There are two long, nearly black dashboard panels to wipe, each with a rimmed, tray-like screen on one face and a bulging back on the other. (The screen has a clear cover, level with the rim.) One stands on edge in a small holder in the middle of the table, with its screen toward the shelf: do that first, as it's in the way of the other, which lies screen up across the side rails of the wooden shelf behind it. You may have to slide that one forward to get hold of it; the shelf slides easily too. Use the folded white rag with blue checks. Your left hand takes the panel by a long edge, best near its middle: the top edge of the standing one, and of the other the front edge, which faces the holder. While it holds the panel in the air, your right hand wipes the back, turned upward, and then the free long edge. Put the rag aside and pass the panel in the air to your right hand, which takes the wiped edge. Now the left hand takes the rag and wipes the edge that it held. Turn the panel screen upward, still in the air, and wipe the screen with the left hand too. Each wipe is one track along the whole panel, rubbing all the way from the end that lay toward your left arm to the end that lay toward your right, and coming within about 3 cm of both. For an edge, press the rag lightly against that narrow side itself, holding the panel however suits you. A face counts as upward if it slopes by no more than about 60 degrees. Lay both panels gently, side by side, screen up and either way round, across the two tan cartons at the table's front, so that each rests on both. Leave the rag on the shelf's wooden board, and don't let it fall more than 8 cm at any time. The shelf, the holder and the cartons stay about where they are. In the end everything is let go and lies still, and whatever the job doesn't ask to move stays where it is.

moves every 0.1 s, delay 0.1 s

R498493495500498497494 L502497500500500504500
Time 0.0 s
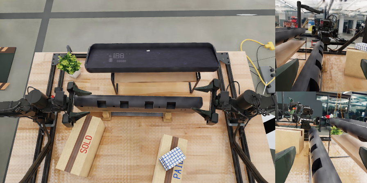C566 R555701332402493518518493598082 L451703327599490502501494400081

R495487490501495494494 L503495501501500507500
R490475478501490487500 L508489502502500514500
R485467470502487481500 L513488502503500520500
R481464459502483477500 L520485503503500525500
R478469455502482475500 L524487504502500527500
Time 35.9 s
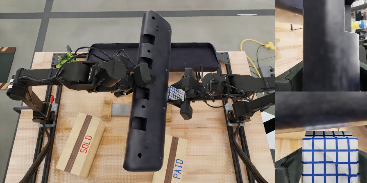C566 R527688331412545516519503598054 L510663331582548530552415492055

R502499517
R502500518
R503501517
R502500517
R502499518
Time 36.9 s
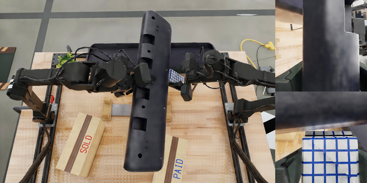C566 R529687349412545516520504598054 L510663331583548530552415492055

R501499518
R501498518
R501498518
R501498518
R501499518
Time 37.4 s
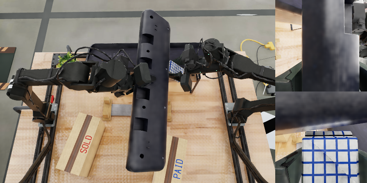C566 R529687358412545516520504598054 L510663331583548530552415492055

R501499518
R500499518
R500498518
R500498518
R501498518
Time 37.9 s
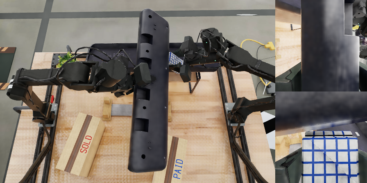C566 R529686368412545516520504598054 L510663331583548530552415492054

R500499518
R500499518
R501499518
R501499518
R500499518
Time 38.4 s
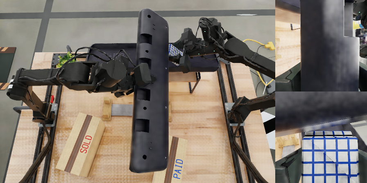C566 R529685377412545516520505598054 L511663331583548529553415491054

R500498518
R500498518
R500499518
R500499517
R500499518
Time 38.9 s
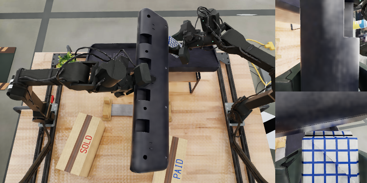C566 R529684387412545516520505598054 L510663331583548529553415491054

R500499518
R500499518
R500498518
R500498518
R500499518
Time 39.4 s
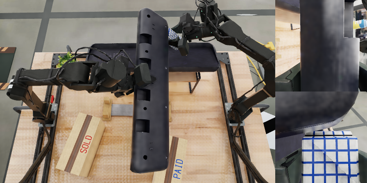C566 R529683396412545516520505598054 L510663331583548529553415491054

R497497518
R494495518
R493493517
R492492515
R494494510
